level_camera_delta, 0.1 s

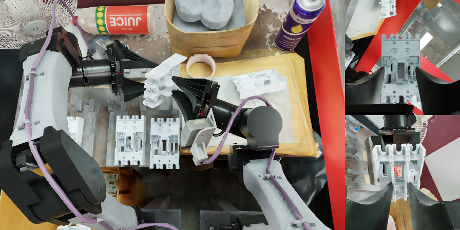R -28 487 180, -93 -7 36, 28 -79 55, 28. L -83 500 213, 89 39 24, 18 -78 60, 56. Camera 706, -7 97 23, 100 7 0

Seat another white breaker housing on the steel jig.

R500500500500500500472 L500500500500500500499
